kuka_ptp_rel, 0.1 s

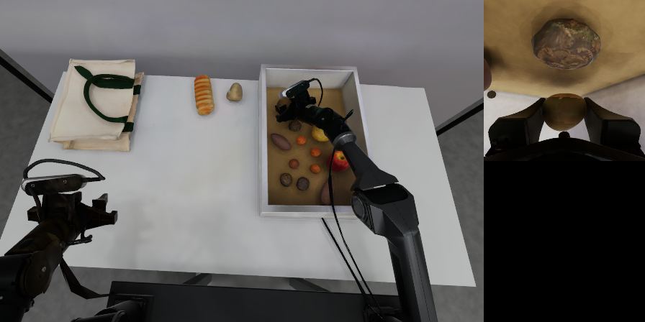R joints 9 165 -135 41 24 -52, 642 -70 43, 63 43 -65, -56 83 0, 46. L joints 11 55 -32 8 32 10, 245 376 244, 59 19 -78, -4 98 21, 45. Camera 160 47 758, 35 2 -94, 6 -100 0

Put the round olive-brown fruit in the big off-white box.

R: PTP_REL {A1 0.03, A2 -0.42, A3 1.34, A4 1.77, A5 -0.91, A6 -2.03}
R: GRIP(43.5)
L: GRIP(46.0)
